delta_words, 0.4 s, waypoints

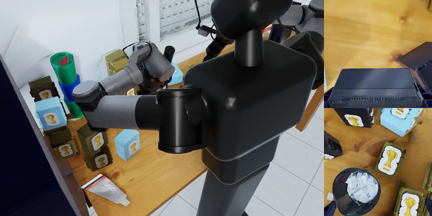R 200 734 979, -40 88 25, 54 0 84, 103. L -58 822 803, -18 94 29, 68 -10 73, 90. Camera 992, 0 73 68, 100 0 0

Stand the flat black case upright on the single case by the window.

R right 0 L left 35 up 44 away 55 tipaway 11 cw 14 tipleft 20 close 40
